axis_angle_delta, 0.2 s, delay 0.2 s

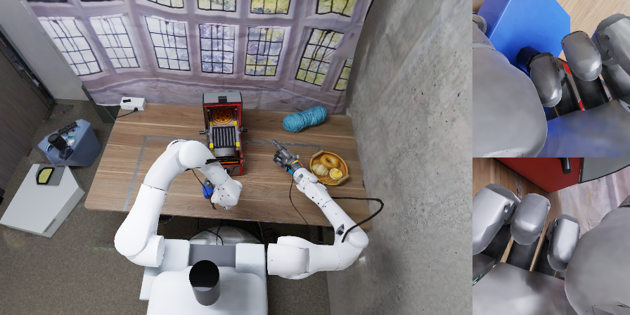R 635 -230 174, 50 85 17, -47 10 88, 82, tips -57 -118 237, -55 -218 237, -15 -137 142, 7 -135 145, 23 -142 130. L 405 66 87, -8 47 -88, 99 15 -1, 68, tips -45 127 233, -46 213 233, -12 139 145, 10 140 147, 28 145 133. Camera -161 -49 1350, 52 0 -86, 4 -100 2

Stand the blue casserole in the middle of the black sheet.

right position: 0.0 0.0 0.0; rotation: -0.46 0.02 -0.89 0.1; gripper: 8.5; thumb: 0.0 0.0 0.0; index: 0.0 0.0 0.0; ring: 0.0 0.0 0.0
left position: 1.8 -1.3 6.1; rotation: -0.03 -0.02 -1.00 15.5; gripper: 2.4; middle: 0.0 0.0 0.0
